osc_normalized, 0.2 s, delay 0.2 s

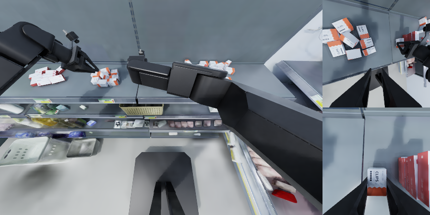R 644 120 32, 48 1 -88, 2 -100 -1, 37. L 578 332 139, 32 -42 -85, -14 -91 39, 24. Base. Camera 216 24 410, 51 0 -86, 0 -100 0

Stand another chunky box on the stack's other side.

[0.002, -0.005, -0.013, -0.001, 0.003, -0.006, 0.35, 0.000, 0.000, 0.000, 0.000, 0.000, 0.000, 0.51, 0.000, 0.000, 0.000]
